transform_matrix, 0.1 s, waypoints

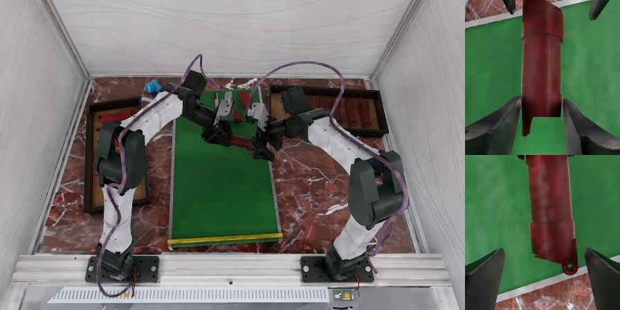R 348 -85 121, 19 72 -67, 97 -25 1, 74. L 373 5 123, -17 -84 -52, -98 21 -1, 36. Camera -182 6 952, 51 -1 -86, 0 -100 1
right matrix: 0.163 0.968 0.191 0.348 0.651 -0.251 0.716 -0.085 0.741 0.008 -0.671 0.121; gripper: 0.074
left matrix: -0.112 -0.978 -0.175 0.373 -0.504 0.207 -0.838 0.005 0.856 -0.006 -0.517 0.123; gripper: 0.036

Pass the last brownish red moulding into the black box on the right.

right matrix: 0.148 0.977 0.153 0.341 0.636 -0.212 0.742 -0.075 0.758 -0.012 -0.653 0.125
left matrix: -0.093 -0.971 -0.221 0.362 -0.477 0.238 -0.846 0.000 0.874 0.027 -0.485 0.131; gripper: 0.016
